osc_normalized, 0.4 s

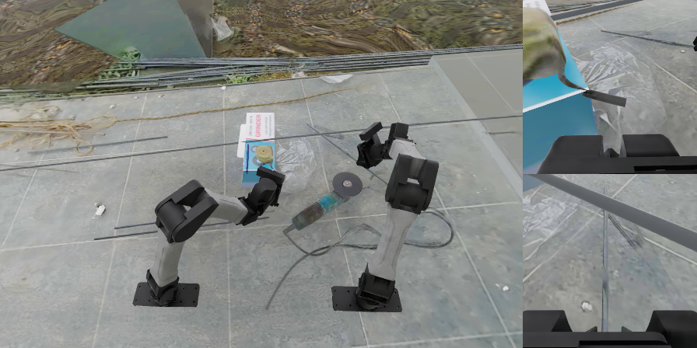R 516 -378 13, 54 47 -70, 66 -75 1, 30. L 376 -33 6, 82 -38 -44, -42 -91 0, 0. Camera -198 -22 946, 57 4 -82, 3 -100 -3

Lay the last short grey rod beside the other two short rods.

[-0.021, 0.021, 0.027, 0.009, -0.007, 0.001, 1.00, -0.090, 0.023, 0.025, -0.007, -0.009, 0.004, 1.00]
